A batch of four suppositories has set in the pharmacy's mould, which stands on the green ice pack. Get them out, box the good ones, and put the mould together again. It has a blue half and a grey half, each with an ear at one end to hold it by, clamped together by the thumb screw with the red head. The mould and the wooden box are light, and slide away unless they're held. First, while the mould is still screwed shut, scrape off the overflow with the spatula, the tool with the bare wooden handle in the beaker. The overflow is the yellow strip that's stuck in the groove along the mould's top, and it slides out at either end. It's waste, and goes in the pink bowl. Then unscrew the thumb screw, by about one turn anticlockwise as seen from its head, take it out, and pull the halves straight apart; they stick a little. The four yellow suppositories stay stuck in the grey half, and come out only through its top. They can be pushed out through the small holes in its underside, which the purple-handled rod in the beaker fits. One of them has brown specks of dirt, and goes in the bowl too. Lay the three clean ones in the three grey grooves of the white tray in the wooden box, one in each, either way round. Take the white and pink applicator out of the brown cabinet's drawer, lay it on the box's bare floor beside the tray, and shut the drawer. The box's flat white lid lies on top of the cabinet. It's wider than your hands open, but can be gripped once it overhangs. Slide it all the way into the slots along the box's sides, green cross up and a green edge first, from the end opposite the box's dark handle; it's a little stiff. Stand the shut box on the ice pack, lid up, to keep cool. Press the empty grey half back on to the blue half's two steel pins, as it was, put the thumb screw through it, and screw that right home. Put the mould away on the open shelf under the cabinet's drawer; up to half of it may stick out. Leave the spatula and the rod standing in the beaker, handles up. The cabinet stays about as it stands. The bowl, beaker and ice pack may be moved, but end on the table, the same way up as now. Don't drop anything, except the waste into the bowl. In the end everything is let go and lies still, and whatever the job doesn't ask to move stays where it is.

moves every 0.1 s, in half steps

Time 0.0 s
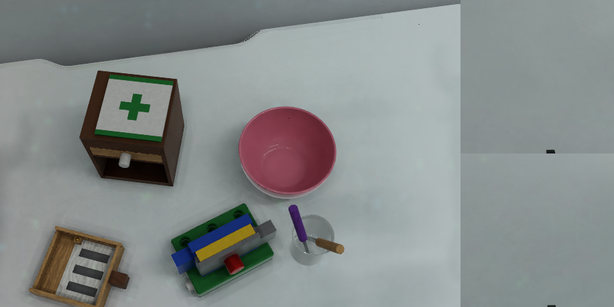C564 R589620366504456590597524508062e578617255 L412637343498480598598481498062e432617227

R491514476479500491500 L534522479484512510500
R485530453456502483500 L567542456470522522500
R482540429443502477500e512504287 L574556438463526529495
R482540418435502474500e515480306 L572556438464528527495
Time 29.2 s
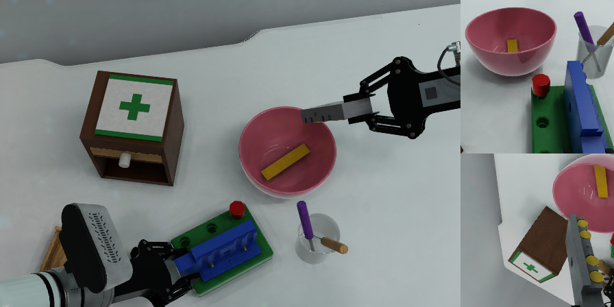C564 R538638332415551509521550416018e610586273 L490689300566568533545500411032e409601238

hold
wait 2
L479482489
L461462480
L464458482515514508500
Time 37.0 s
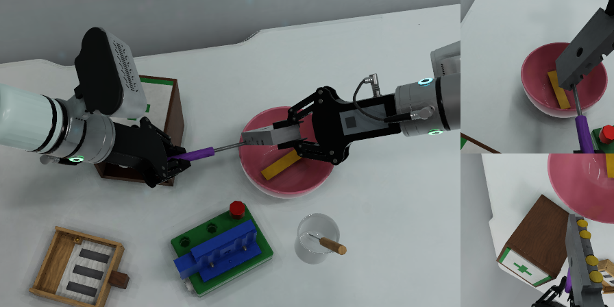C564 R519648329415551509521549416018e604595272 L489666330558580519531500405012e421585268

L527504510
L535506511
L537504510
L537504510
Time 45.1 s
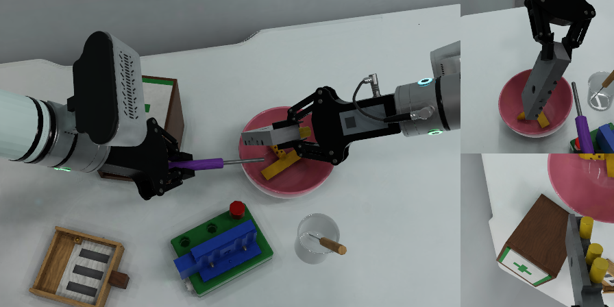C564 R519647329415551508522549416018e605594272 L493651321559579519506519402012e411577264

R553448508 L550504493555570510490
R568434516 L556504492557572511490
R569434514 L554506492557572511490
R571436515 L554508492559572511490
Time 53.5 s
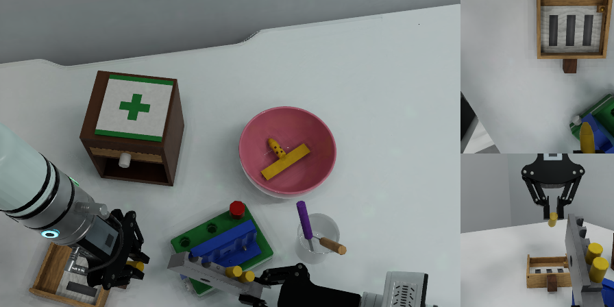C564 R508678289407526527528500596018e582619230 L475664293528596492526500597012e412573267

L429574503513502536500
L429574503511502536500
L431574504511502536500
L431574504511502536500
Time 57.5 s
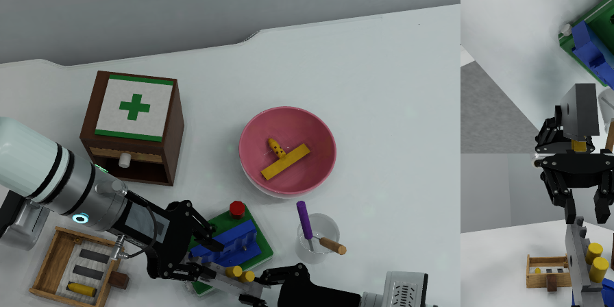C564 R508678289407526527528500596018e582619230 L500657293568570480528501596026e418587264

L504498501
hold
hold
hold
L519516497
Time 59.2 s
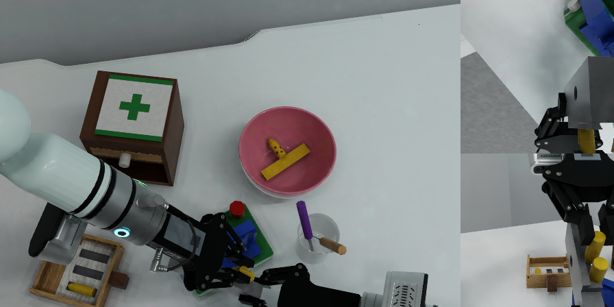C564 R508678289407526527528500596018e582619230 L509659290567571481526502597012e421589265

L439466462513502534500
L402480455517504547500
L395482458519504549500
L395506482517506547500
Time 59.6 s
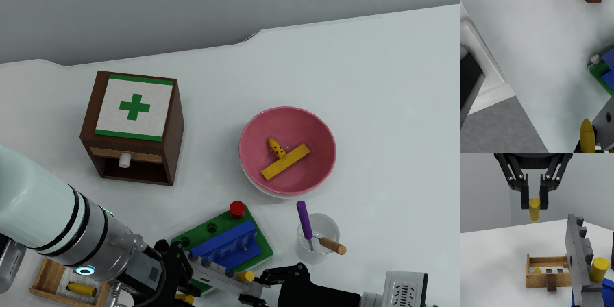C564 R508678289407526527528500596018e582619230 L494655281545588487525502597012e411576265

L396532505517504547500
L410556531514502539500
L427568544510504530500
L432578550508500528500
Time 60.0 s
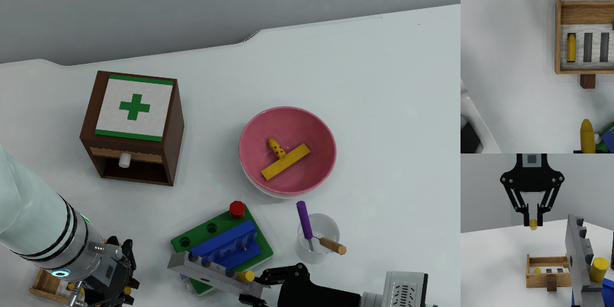C564 R508678289407526527528500596018e582619230 L472667287516599496527500596012e414572268

L436578547508500528500
L438578549508502528500
L440576550508502528500
L456578538507500519500
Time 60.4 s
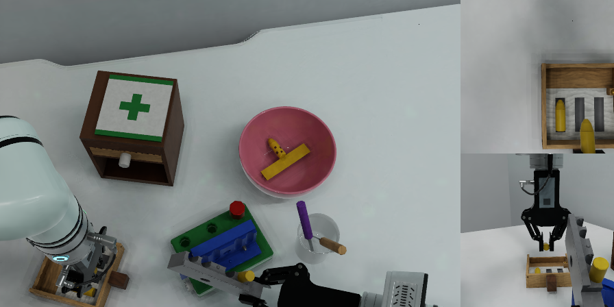C564 R508678289407526527528500596018e582619230 L458683298496600501527500596012e421578271

L472580524504502513500
L489548508
L502516498
L504502499
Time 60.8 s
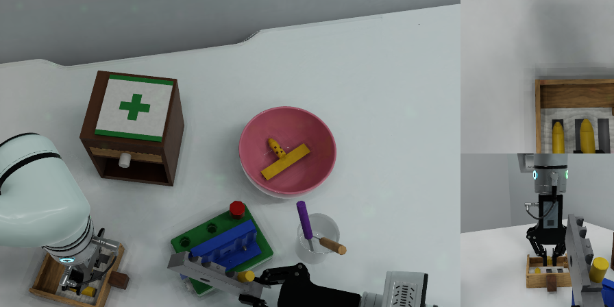C564 R508678289407526527528500596018e582619230 L456691299491600502527500596012e425583271

L504500501
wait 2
L506518499501500494500
L510536500500500490500
L503532496499498494500
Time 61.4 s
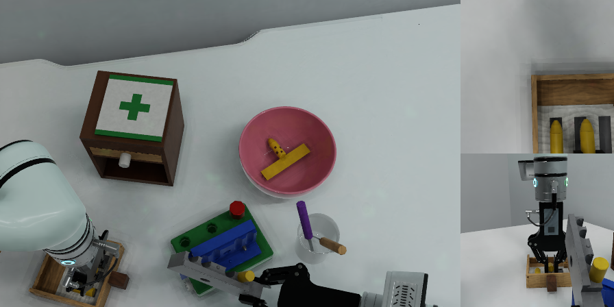C564 R508678289407526527528500596018e582619230 L457695300495600503528499596012e425585270

L503520496
L500510498498500500507
L500504498498500502507
L500500498500498500506
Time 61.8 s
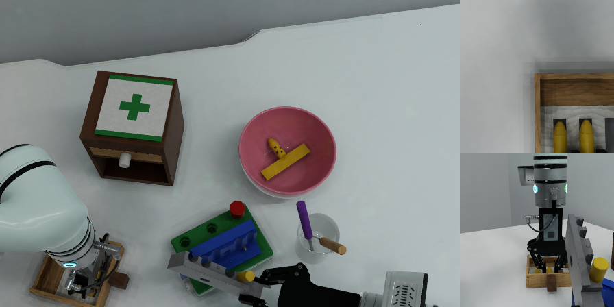C564 R508678289407526527528500596018e582619230 L457697299496600502527500596017e425586269

hold
hold
hold
hold
L498478500
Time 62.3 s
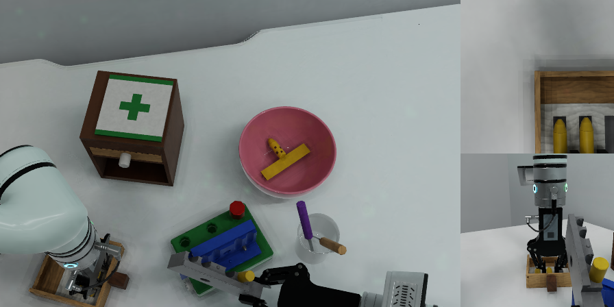C564 R508678289407526527528500596018e582619230 L457696299496600502526499596018e425586269

L500456500
L524430502496502485500
L548414501491502468500
L559404501488498458500
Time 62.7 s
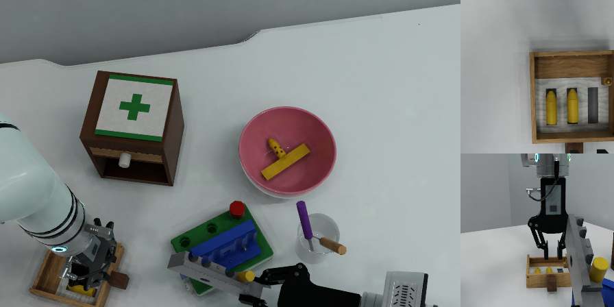C564 R508678289407526527528500596018e582619230 L464682299511599497528500596018e419580269

L563402495487498454500
L566402494487498452505
L565404496485496451505
L566404494485498453506
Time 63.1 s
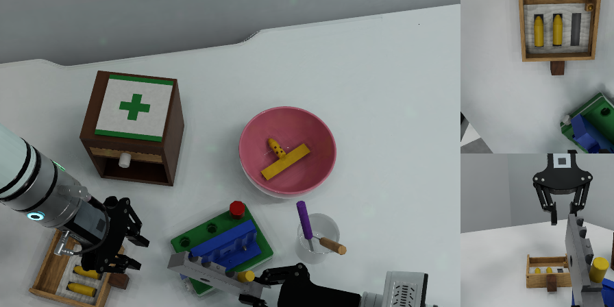C564 R508678289407526527528500596018e582619230 L478662297544589488528499596023e412577265

L570402494485498453500
L585434489487498455500
L598468482488500462500
L597524472493502479500
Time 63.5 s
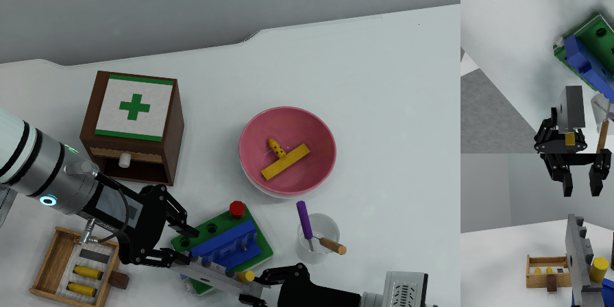C564 R508678289407526527528500596018e582619230 L495652295566572481528499596025e415582265

L591562475499500492500
L552550479
L520514491
hold
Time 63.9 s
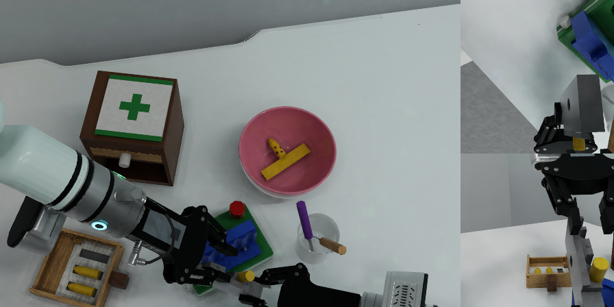C564 R508678289407526527528500596018e582619230 L504659292568571481528499596025e420588265

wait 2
L519518497
L534536491
L537538485
L530530488
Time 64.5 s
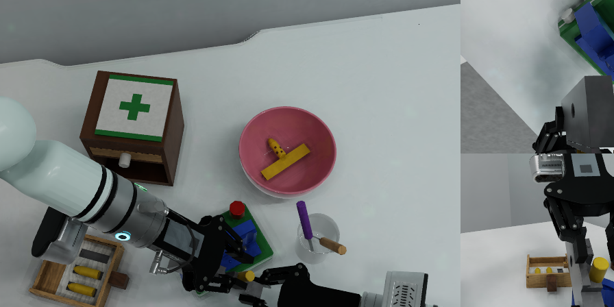C564 R508678289407526527528500596018e582619230 L509665291568571481527499596025e423591265

L517516493500502500484
L507504495500502500484
L502500500500502500489
hold
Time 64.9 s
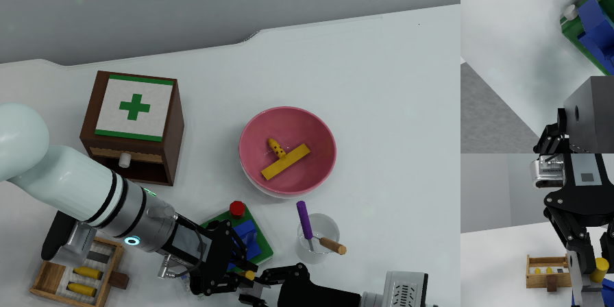C564 R508678289407526527528500596018e582619230 L510666291568571481528499596012e425592265

hold
hold
L513478496500500500505
L523458493
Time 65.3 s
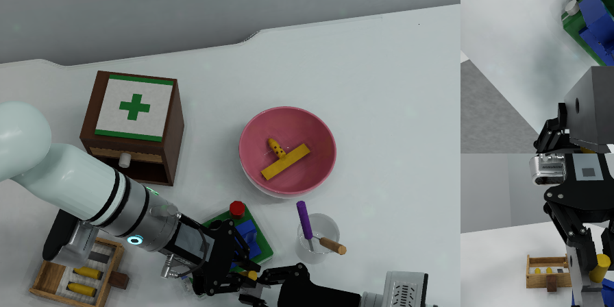C564 R508678289407526527528500596018e582619230 L512663290568571481528500596012e424590266

L506432499503502505500
L479418507504500511500
L453414517507500519500
L440416519508502526500
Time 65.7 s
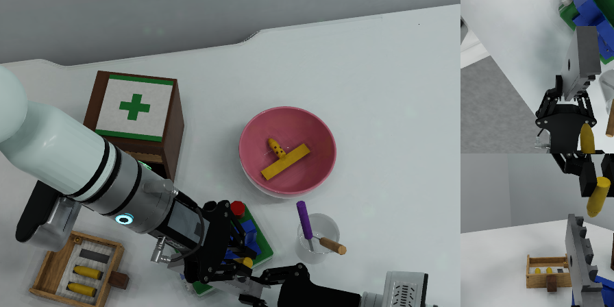C564 R508678289407526527528500596018e582619230 L508648291561577482527501596012e419579269

L419454528513502534500
L402494532514502541500
L392528530513500545500
L398540531514500543500
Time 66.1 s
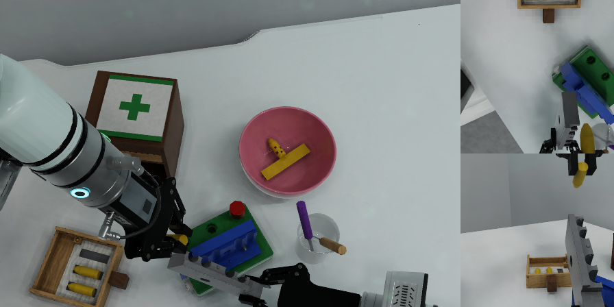C564 R508678289407526527528500596018e582619230 L489647297537592490527500596012e417567272

L400546529512500542500
L401544527512500542500
L411554527510500538500
L419566524509502534500
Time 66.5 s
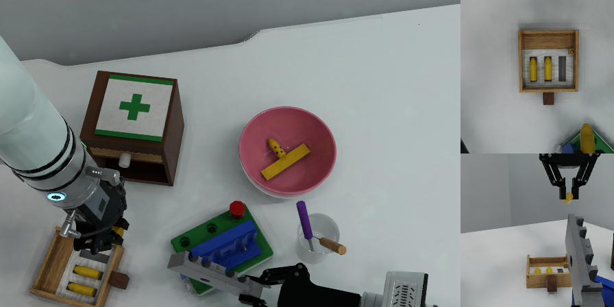C564 R508678289407526527528500596018e582619230 L469658302509600498527500596012e420565274

L439586515506500525500
L456596512505500519500
L465604505504500515500
L471606504502498512500
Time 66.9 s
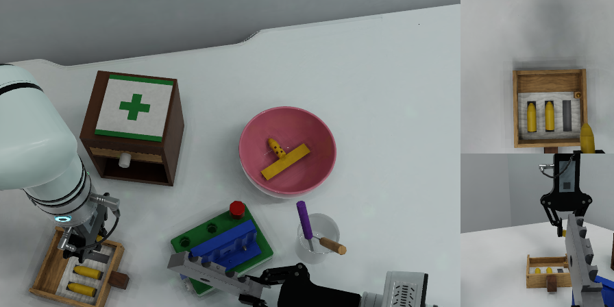C564 R508678289407526527528500596018e582619230 L460677305496600502527499596012e425573274

L480598501500498510500
L488590498501500506500
L494552497
L497518493
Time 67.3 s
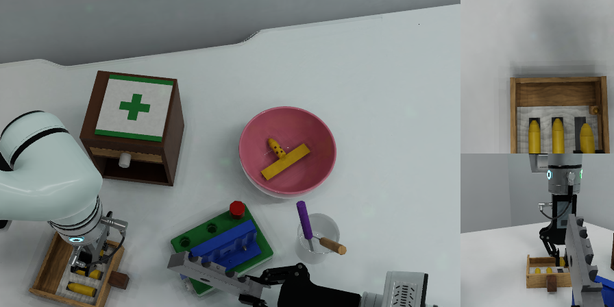C564 R508678289407526527528500596018e582619230 L458691305492600503527499596012e429582273

hold
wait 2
L498518500497500495500
L498534500495500491500
L500532498497498493500
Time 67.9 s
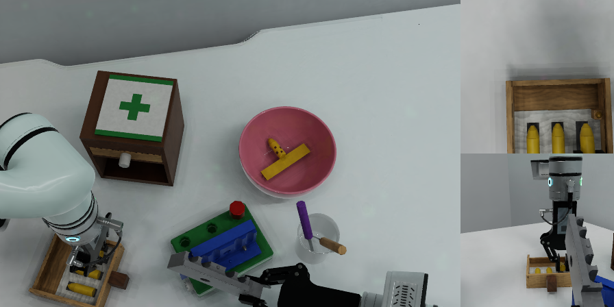C564 R508678289407526527528500596018e583619230 L457695306495600501528500596012e430584272

L503522496
L504510499500500500514
Re512496502 L500502498500500500507
Re512496502
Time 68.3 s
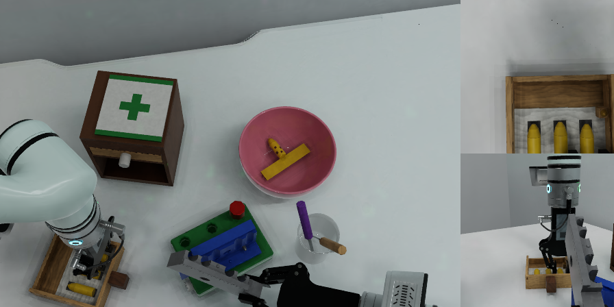C564 R508678290407526528528500596018e583619230 L458697305496600501528500596021e430586272

hold
hold
hold
hold
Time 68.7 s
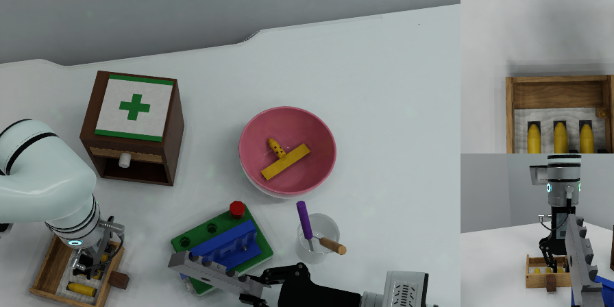C564 R508678290407526527528500596018e585618231 L458697305496600501528500596020e430585272

R496474514491488491490 L498478500
R493446531483476479490 L500456500
R491426543488468472490 L508458499503474490500
R490430539486466472490 L521470497509446481500
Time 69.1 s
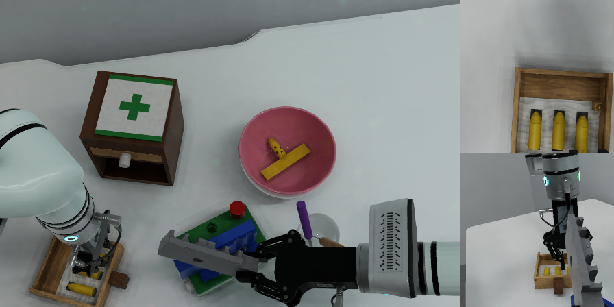C564 R507668295409541508514512598018e594613241 L459690305500600503513497599020e425582271

R492432539488468472490 L515484492507422481500
R492430539488468472490 L513490494503406482500
R492430539486466472490 L517492493499404478500
R491430543484468471490 L522492491498406473500
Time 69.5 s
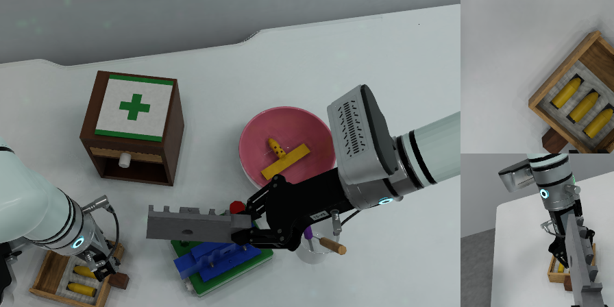C564 R505654303420558483496524597018e597601270 L463688303511599508447499585020e417584265

R491430543484470471490 L520494491494406473500
R489428543484470471490 L520494491492408471500
R492456527490482484490 L522492489491408468505
R494482511499494496490 L522492489487408468505
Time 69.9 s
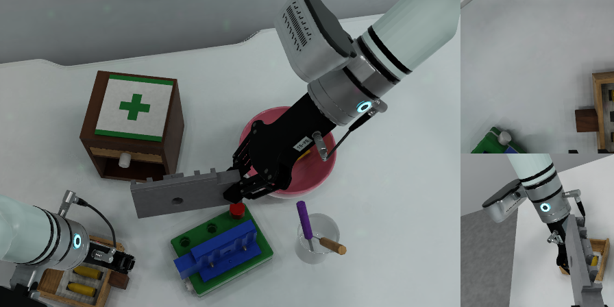C564 R504643309433566466485533593018e584587291 L467686302525596515406520529022e410590255

R504502499 L522492489483410467507
L524492489479410464500
L524492489475412462506
L524492489474412460500
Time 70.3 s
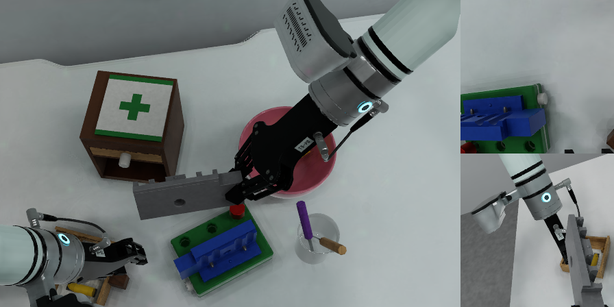C564 R504643309434567466485534593018e584586292 L472684300537590521418543462029e408598243

L526492488470414459505
L526494488468416459500
L526492490464416456500
L526490490462418454500
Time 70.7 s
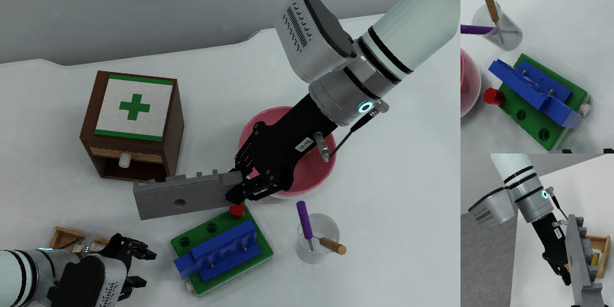C564 R504643309434567466485534593018e584586292 L476683298549583526473544414032e411605230

L526490490459422453500
L526490490455424451500
L524492489453424450500
L522492489451426450500
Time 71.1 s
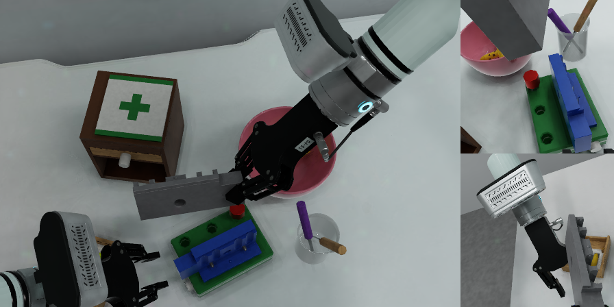C564 R504643309434567466485534593018e584586292 L481681296560573532536511407032e416610220

L515496492470460469500
L506498499491490491500
hold
L502496502
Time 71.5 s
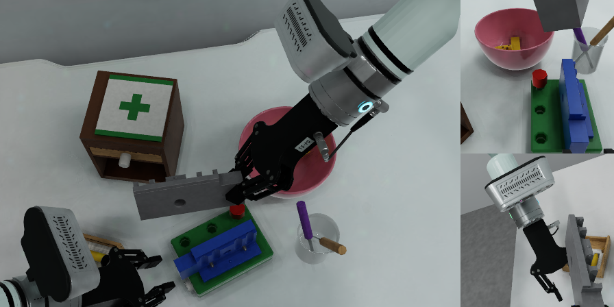C564 R504643309434567466485534593018e584586292 L482681296563571532546499411032e419612218

hold
hold
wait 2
L518520513502502500500
L535540523
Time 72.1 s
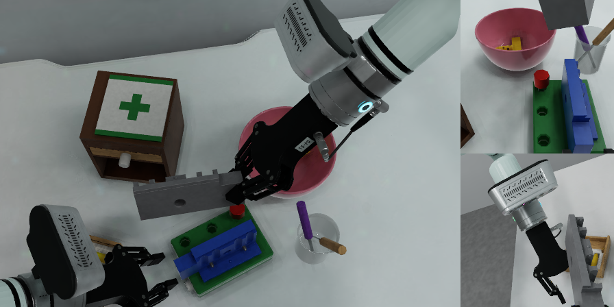C564 R504643309434567466485534593018e584586292 L484683297563571533546500411032e420613219

L543542521500502500500
L540534516
L523518510500502500468
L508506503500502500468e498498512
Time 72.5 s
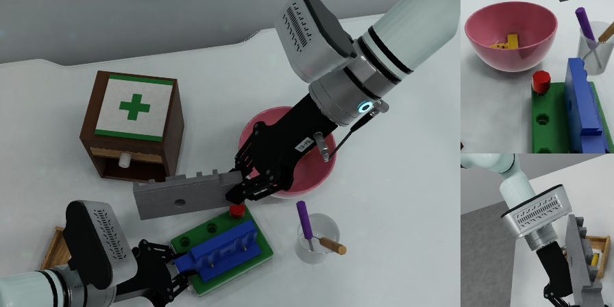C564 R504643309434567466485534593018e584586292 L490689300563571532545500411020e425615224

L500502500500502500480
L500500500500500500482
L500500500500500500482
L500502500500500500482
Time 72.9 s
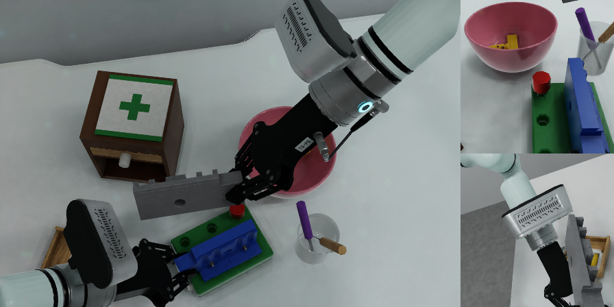C564 R504643309434567466485534593018e584586291 L490689300563570532545500411019e424614226

L488472496490508497490
L477444492483516493490
R505530464 L462428498477524492490
R510560431 L457432491469530491490
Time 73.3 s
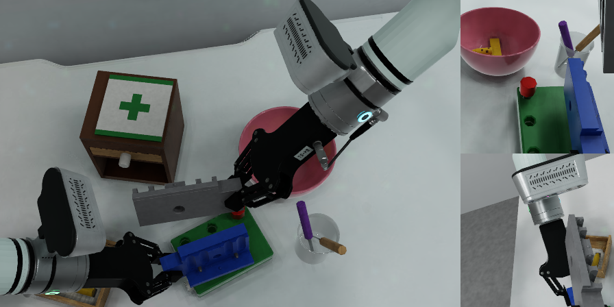C564 R504647305434567466486533593018e587589289 L485679297570571512532484407019e418608237

R516578407 L452430495467534489490
R514574409 L454430495465532489490
R507564440 L475454502479518493490
R504556472 L499478508494504497490
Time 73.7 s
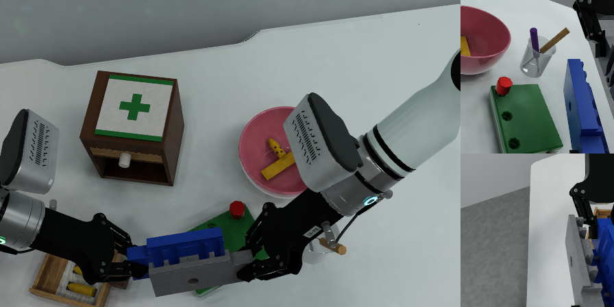C564 R507661291434567466485533593018e593598278 L477669296573567487515466407019e419596257

R499532494 L504494503
R501512496
hold
hold
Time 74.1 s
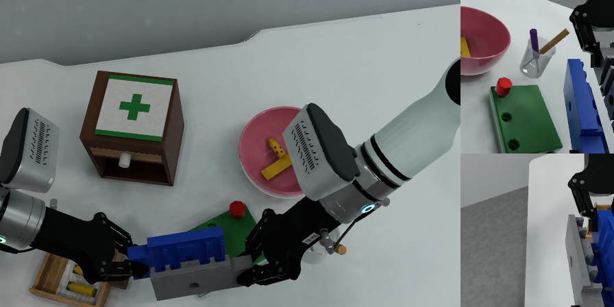C564 R507663291434567466485533593018e592600277 L477669296574566487515466407019e419596258

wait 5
R499506510498502502490
R495512519499502504490
R496508516
R497504506
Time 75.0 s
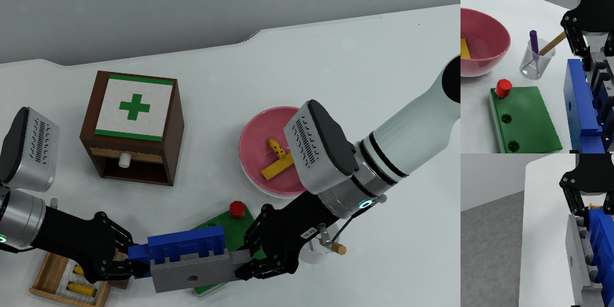C564 R506665293433566466486534593018e590600278 L478669296574566487515466407019e419596258

R497506504
R497508508
R496506512
R498504512
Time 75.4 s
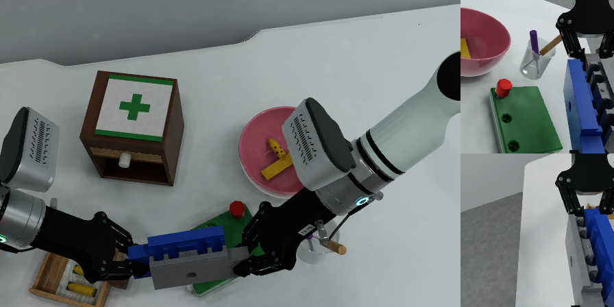C564 R506666294432565466486534593018e589600279 L478669296574566487515466407019e419596258

R498504512
R498506514
R498506514
R499502510
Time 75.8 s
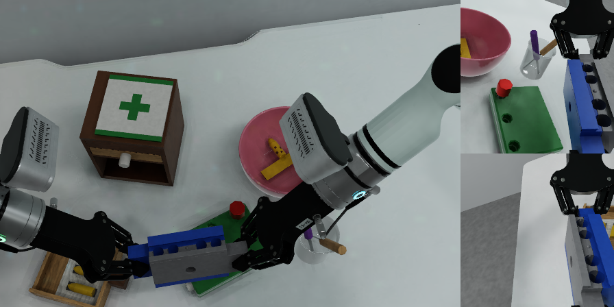C564 R506667296432565465485534593018e587600280 L477669296574566487515466407019e419596258

R499500506
R501500504
R501500504
R499500504
R499500504
R501500504
